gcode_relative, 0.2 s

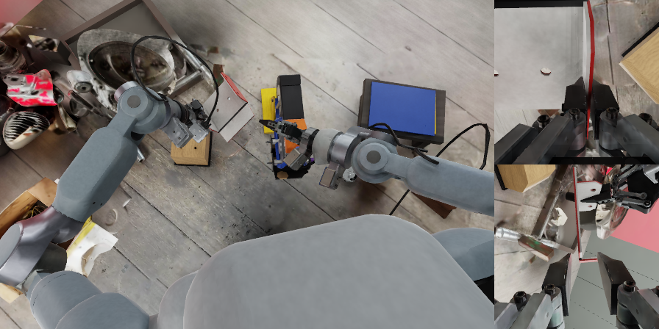R 402 -82 368, 62 64 -46, 10 52 85, 25. L 489 67 279, 23 -40 -89, -40 79 -46, 4. Camera 102 32 1203, 24 -5 -97, -22 -98 0

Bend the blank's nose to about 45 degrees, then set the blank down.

T1 G91 G1 X3.6 Y4.0 Z-3.1 A0.0 B0.0 C0.0 S25.0
T2 G91 G1 X0.0 Y0.0 Z0.0 A0.0 B0.0 C0.0 S0.0
